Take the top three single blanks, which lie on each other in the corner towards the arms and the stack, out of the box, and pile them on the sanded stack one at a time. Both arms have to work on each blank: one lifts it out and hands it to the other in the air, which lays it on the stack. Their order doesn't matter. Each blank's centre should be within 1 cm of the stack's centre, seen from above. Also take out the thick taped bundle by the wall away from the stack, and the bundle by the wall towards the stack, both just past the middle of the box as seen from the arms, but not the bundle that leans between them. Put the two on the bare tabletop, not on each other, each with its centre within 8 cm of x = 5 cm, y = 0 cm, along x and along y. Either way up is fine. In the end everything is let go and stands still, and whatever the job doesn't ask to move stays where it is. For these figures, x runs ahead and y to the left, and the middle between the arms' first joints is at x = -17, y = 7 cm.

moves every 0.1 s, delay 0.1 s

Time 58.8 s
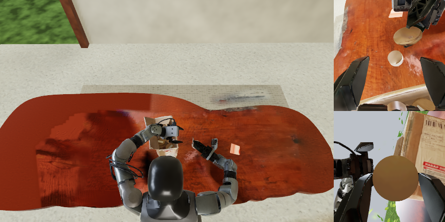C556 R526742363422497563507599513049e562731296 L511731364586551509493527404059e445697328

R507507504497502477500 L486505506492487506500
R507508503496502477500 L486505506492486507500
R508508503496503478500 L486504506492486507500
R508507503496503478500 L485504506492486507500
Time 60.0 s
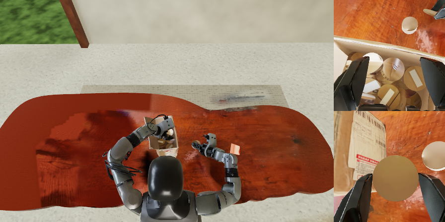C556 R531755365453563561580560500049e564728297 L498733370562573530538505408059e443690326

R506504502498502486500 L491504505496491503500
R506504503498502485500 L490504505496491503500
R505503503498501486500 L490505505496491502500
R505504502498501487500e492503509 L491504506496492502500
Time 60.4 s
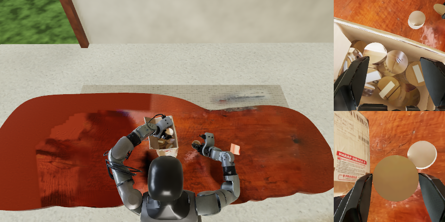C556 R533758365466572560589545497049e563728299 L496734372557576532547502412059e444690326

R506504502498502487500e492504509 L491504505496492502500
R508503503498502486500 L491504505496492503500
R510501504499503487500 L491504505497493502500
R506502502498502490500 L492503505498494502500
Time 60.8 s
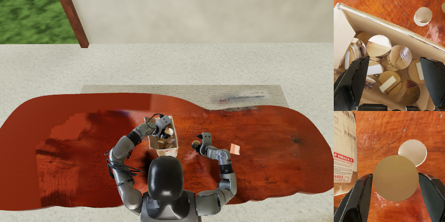C556 R534760365478578559595530496049e561728302 L494735373552579532555498416059e445690327

R504502502499501491500 L492503504498494502500
R504501502499501492500 L493504503497494502500
R504501503499501492500 L494504503497495502500
R504501503499501492500 L494503504498495502500
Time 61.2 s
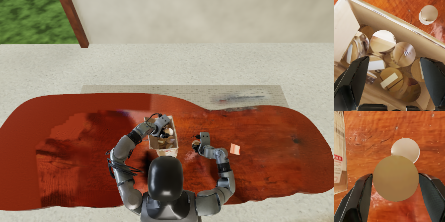C556 R535761365486581557598520495049e560728303 L492736374549581533560496420059e446690327

R504501502499501493500 L493503504499496502500
R504501502499502495500 L494502503499496502500
R504500502500502495500 L495503503499497502500
R503500503500502495500 L494503503498496502500e501507502
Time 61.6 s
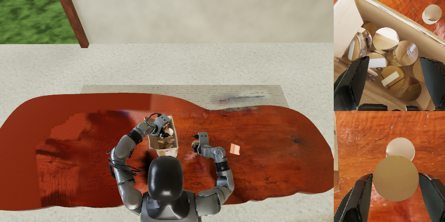C556 R536762365492582556599513494049e559728305 L491736375547582533563495423059e447690327

R504500503500501494500 L493503503498496502500e501507502
R503500503500501494500 L493503504499496502500
R505501503499502493500 L493503504499496502500
R505501503499502493500 L493505503498496502500
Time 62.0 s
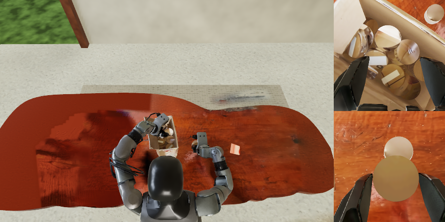C556 R536763365497583555600507494049e558728306 L491736376545583533566494425059e448691328

R506501503499502493500 L493505503498495502500
R505500503500502494500 L493505503498496502500
R505499503500501496500 L495504501499498502500
R504498503 L496504501
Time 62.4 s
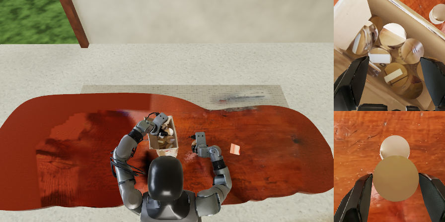C556 R536764365502584554600501494049e557728307 L489737377543584534569493428059e449691328

R504498503 L496503500
R505498503 L497503500
R505498503 L497503500
R504498503 L497503501
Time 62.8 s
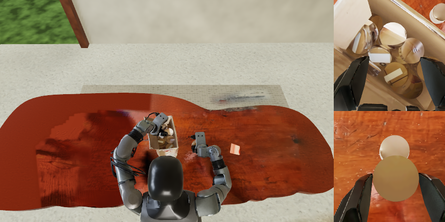C556 R537764365503584554600500494049e556728307 L489737376543584533569493428059e449692328

R502498502 L498503500
R502499501 L498502500
hold
hold
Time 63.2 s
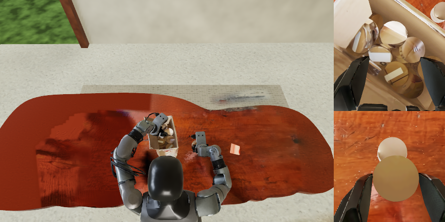C556 R537763366504584555600500493049e556728307 L489738376542584533569493428059e449692328

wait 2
R500503503 L503505502500499499500
R500506507 L506510504
R500508509 L509512506500498499500
R499509509 L509510507
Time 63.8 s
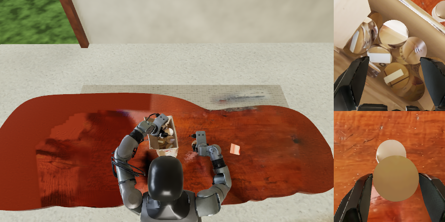C556 R538764368504583555600500493049e556728308 L491741377542585533570493429059e450694329

R498510508 L507510508501497500500
R498509507 L506509507
R498507506 L505508506
R499507506 L504507505
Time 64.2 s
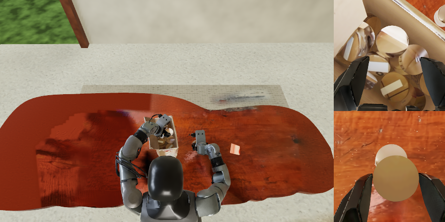C556 R537767370504584555600500493049e555727310 L493745379541584534571493430059e454696330

R498507506 L503507505
R498507506 L503507504
R497506506 L503506504
R498505505 L503505504
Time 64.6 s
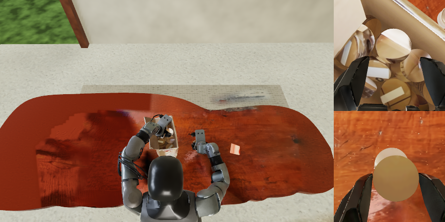C556 R537769372504584554600500493049e555727310 L494747380541584535572494431059e456698330

R498505505 L503505504
R498505504 L502505504
R498504504 L501504503501499500500
R498503504 L501504503
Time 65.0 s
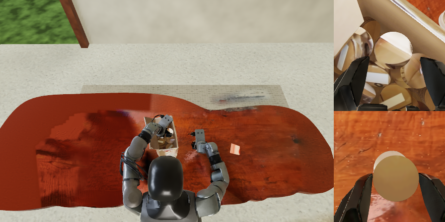C556 R538771373504584554600500492049e554726311 L496749381541584535572493431059e459700331

R497503504 L502503502
R497502502 L502501502
R497502502 L501502502
R497503502 L501503502
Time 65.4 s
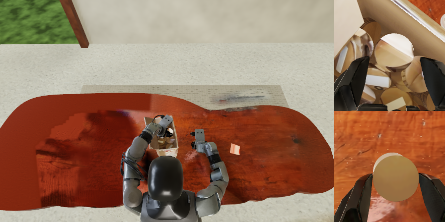C556 R537772374504584554600500492049e553726312 L496750382541584536572494431059e460700331

R498504503 L501503502
R498504503 L500503502
R498504503 L501503502
R497504503 L501503502
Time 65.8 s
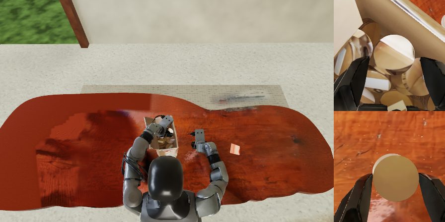C556 R538773375504584554600500492049e553726312 L497751382541584535572494431059e461701331

R497503503 L501504502
R497503503 L500504502
R498503502 L500503502
R497502502 L499501502
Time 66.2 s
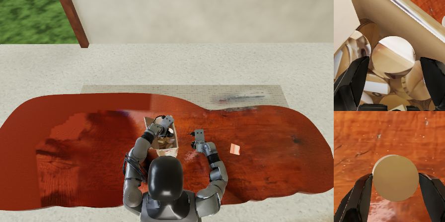C556 R538775375504584554600500492049e552726313 L498753383541584535572493431059e463702331

R497500502
R497500501
R497499501
R498499501
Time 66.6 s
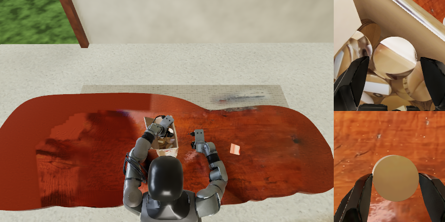C556 R537775375504584554600500492049e552726313 L497753383541584536572494431059e463703331

R498499501
R498499501
hold
hold
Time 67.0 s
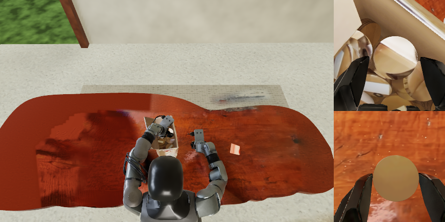C556 R537775376504584554600500493049e552726313 L497753383541584536572494431059e464703331

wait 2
R500500500500500500514 L501500500500500500482
R500500500500500500506 L501500500500500500482
L500499500500500500491
L500499500500500500494
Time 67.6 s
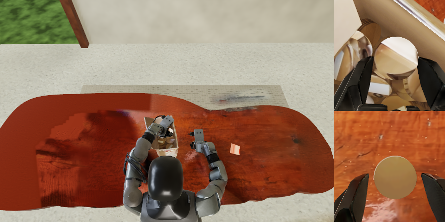C556 R537775376504584554600500493056e552726313 L497753383541584536572494431049e464703331

L500499500500500500494
L500500500500500500494
L500499500500500500504
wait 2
R499494500500499500500
R497488501501497499500
R496484500501496499500
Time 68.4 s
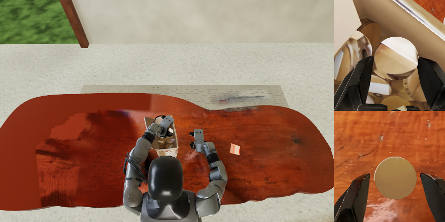C556 R536773376504583555600499494055e552726313 L497753383541584536572494431049e464703331

R497487500500497500500
R496489500500495500500 L499495500
R495491500500493500500 L498489499
R494491500501492500500 L498485498
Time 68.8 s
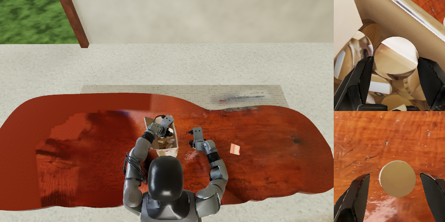C556 R535769376501583556600498500055e553724314 L496751383540584536572495431049e463701331

R493491500500491500500 L500484496
R496493500500493499500 L502489496
R497494499500494499500 L501489496
R497495499500494499500 L501487496
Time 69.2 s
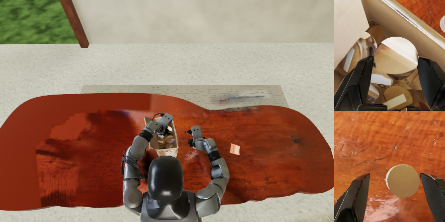C556 R532766376496582557599498510055e554722315 L496746382540584536572495431049e460698331

R497493500501494499500 L500484496
R497494501500494499500 L500484495
R497494501500494499500 L500485495
R497494500500494499500 L500485495499501498500
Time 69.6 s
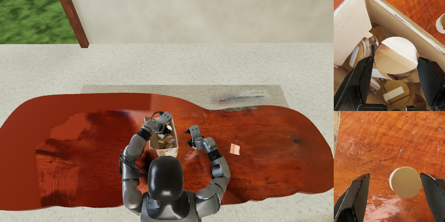C556 R530763377491582557598498518055e554720315 L494740381540584536572495431049e458694330

R499496499500496499500 L501488496
R498494500500495500500 L502488493500502497500
R497493501500494500500 L503488490500503497500
R497492501500493499500 L504486488501504497500
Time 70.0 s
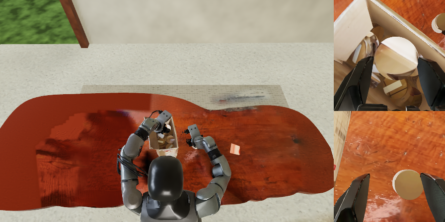C556 R528761377487581557597498525055e555718316 L493736380541584536572494430049e455692329

R497492500500493499500 L506486487501505496500
R497492500501493499500 L506486487501505496500
R498494500500494500500 L506488489500504496500
R497493501500494500500 L507491487501505496500e488505498
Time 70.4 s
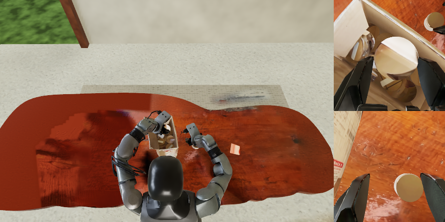C556 R526759377483581556594497533055e555716317 L493732376545582535569494427049e450690328

R498492501500494500500 L507493485502506495500e484508498
R498492501500494500500 L507492483503507495500
R498492501500494500500 L508491483503507495500
R497491502501494500500 L509493482502507495500
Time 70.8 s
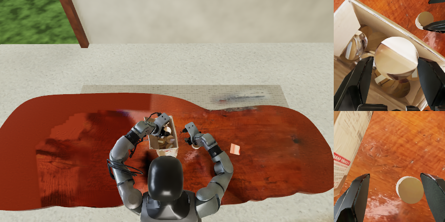C556 R524756377477581554591497542055e556713318 L493729371550579535564493423049e444691326

R498491502501495500500 L510493482502507494500
R497491502500495501500 L509494482503507494500
R497491502500495501500 L508496482503506494500
R498492502500495501500 L508496481503506494500e487515496
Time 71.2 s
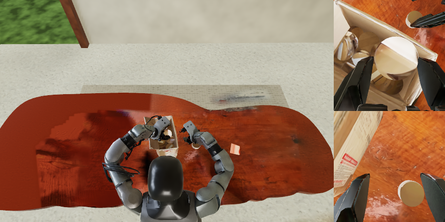C556 R522752377472581552587498550055e556710319 L494729365555576533558493419049e439693324

R500493502500495501500 L509496481503506494500e488516496
R500492502500495501500 L508494482504505494500
R500491502501495500500 L506492485505505495500
R500493502501497500500 L507494486504504495500
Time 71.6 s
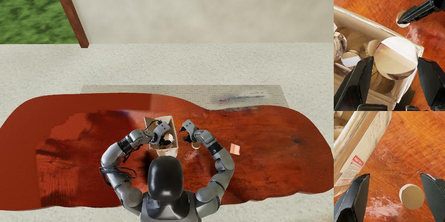C556 R520750377468580550583499556055e556708320 L495729360560573532554493416049e435696322

R499493503501497501500 L507497485503504495500
R497492503500496501500 L506500484503503495500
R498491503501495501500 L506501484503502495500e491516494
R500492503501496501500 L506501483504502495500e491517494
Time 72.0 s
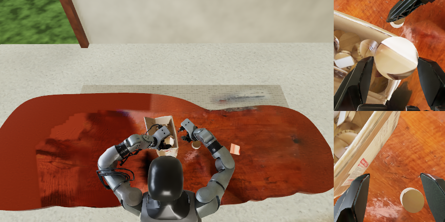C556 R518748377463580547578499562055e556705321 L496730354564570533550495414049e431699320

R499492502501496501500 L506500484505502495500
R498491503501496501500 L506499485505502495500
R499491503500496501500 L506499485504502494500
R499492503501496501500 L505502486503501495500
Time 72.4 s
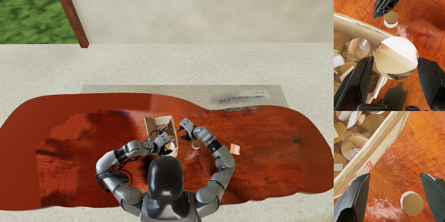C556 R516745377459579545573500568055e555704321 L497732348567566534548497412049e428703317

R499493503501496500500 L504505487503500497500
R498493503502496500500 L505507488503499497500
R497492504502496500500 L504508489503499498500
R497492503501496501500 L503509488502499498500
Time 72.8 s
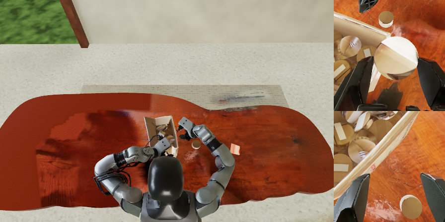C556 R514743377456579543569499573055e555702322 L498735344568564536548498412049e427705315

R497492504501496501500 L502510489503498498500
R496493503502496501500 L502511488502498498500e497516494
R496494503502496500500 L503512490501497499500
R495494503502496500500 L503511494501497500500
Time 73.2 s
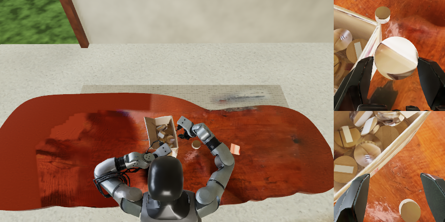C556 R512741377453578540563498578055e554701322 L499740339567563539550499414049e426709314

R494493503503496500500 L502512495501496501500
R495494503503496500500 L501515494500496501500
R495494503503496499500 L502516492499496501500
R493493503503495499500 L502515493499496501500
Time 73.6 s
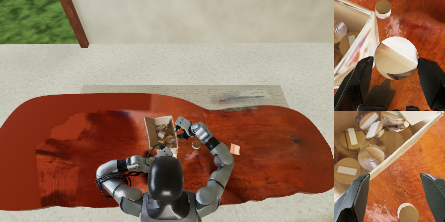C556 R509740377451578539558495581055e553700323 L499745338564564542554501416049e427714314

R494494503503495500500 L502514493499496501500
R494495503503495500500 L501515494498495501500
R493496504503496499500 L502516495497495502500
R492496504504496499500 L502517496496495503500
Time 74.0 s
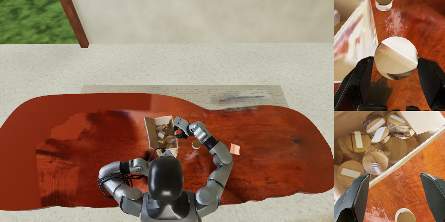C556 R506739376449577538552493585055e552699323 L500749336561566544558501419049e428717314

R493496504504496499500 L501518498496494503500
R493495504504495498500 L500519497496493504500e509518498
R493495503504495498500 L500517496496494503500
R493497503504495498500 L500516498495495503500
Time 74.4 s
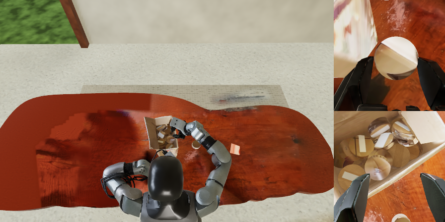C556 R502738376447577536544488589055e550699324 L501756336554571545563501423049e432722315

R493498503504495498500 L499515501495494503500
R490497503505494498500 L501518499494494504500
R490496504505495497500 L500519497494494505500
R491497503505495497500 L500518497494494504500
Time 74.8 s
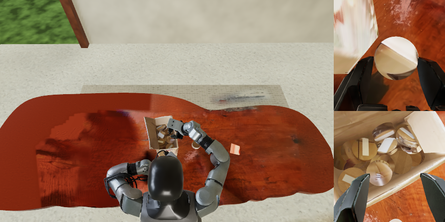C556 R500739376447577536537483591055e549699325 L502760337548575546568501427049e435725316

R491497503505495497500 L500516497495495503500
R493498503505496498500 L500515497496496502500
R493497503504496498500 L500514497496497501500
R494497504504497498500 L501513497497498500500e504512493
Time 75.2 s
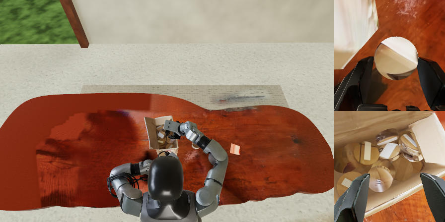C556 R496739376447577536529477593055e547699326 L502765337542579544572501431049e438727316

R494497504503497498500 L502511498498498500500e504512493
R496498504503498498500 L502508499
R497498504503499499500 L501506501499498500500
R497498504503499499500 L501507498
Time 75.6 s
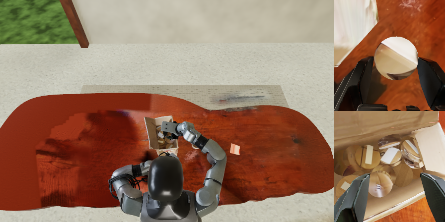C556 R493739376448578535524474593055e545698326 L502769337540581544573501432049e439730315

R498497504 L502505497
R498497504503499499500 L501505496
R498496504 L502505496
R496496504503499499500 L502506496
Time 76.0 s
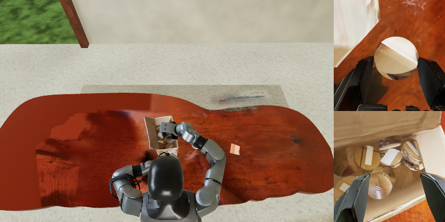C556 R492739376448578536521471593055e544698327 L502770338539581544574501432049e439730314

R496497504503499499500 L502506496
R497497504503499499500 L503506495
R498497505503499499500 L502505496
R498497505503499499500 L502505496
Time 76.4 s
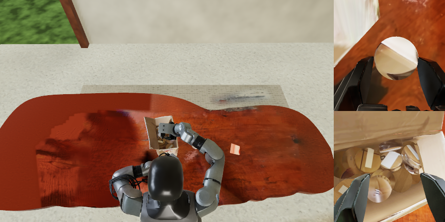C556 R490740376449578536517469593055e543698327 L502772338539581544574502432049e439731314

R497497504502499499500 L502505496
R498497504502499499500 L502506496
R498497505 L502505495
R498497505503499499500 L502505495
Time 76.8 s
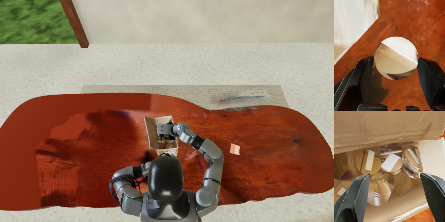C556 R489740376449578535513467593055e542698327 L502774338539581544574502433049e440731314

R498497505 L503505495
R499497504502500499500 L502505496
R500497504 L503503495
R501496505e499504500 L502502495
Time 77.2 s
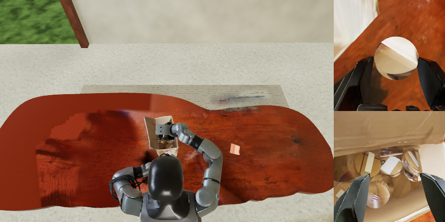C556 R488740375449578535511465593055e541698328 L502775338539581544574502432049e440732313

R502497505e499504500 L502501495
R502496505 L502501495
R504497505 L502501495
R502497504 L502500497
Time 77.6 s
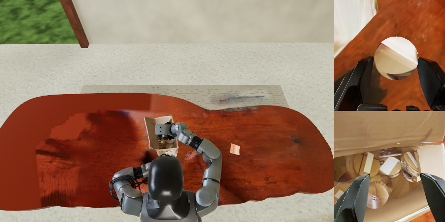C556 R488740376449578536511464593055e541699328 L502775337539581544574501433049e440732313

R501498502 L502499499
L502499499
hold
hold
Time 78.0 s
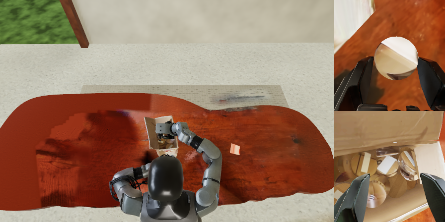C556 R488739377449578537513464593055e541699328 L502775337540581543574500432049e440732313

hold
hold
R498506501 L500500500499500500518
R495511502 L500500500499500501518
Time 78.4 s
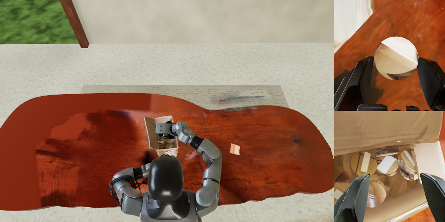C556 R488739377449578537512465593055e540700328 L502775337540581543574500433055e440732313

R494514504501500501500 L500500500499500501511
R495515505
R496514505
R495513505502500500500 L499495501
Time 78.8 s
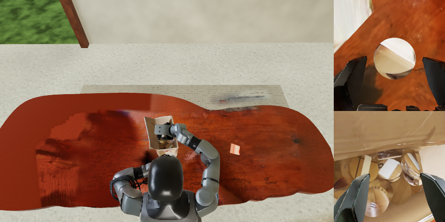C556 R486744378448577537513465593055e539702328 L503775337540581543574499432065e440732313

R495514505 L498490501
R495515505 L499486500
R494515506501501499500 L499486499
R497511504 L500490498
